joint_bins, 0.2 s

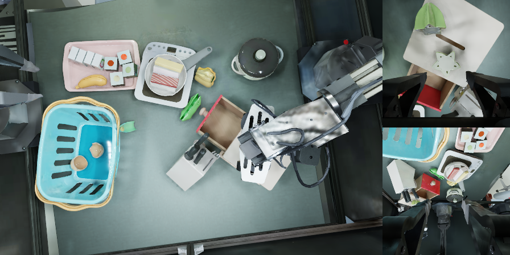R joints 3 -49 34 -2 66 3, -4 -232 304, -1 63 -78, -100 -2 0, 42. L joints 26 2 13 5 80 -141, 157 170 164, 3 13 -99, 96 -27 -1, 62. Camera 143 36 774, -6 1 -100, 13 99 0

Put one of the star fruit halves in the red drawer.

126 128 128 129 128 126 177 129 129 136 128 119 128 253
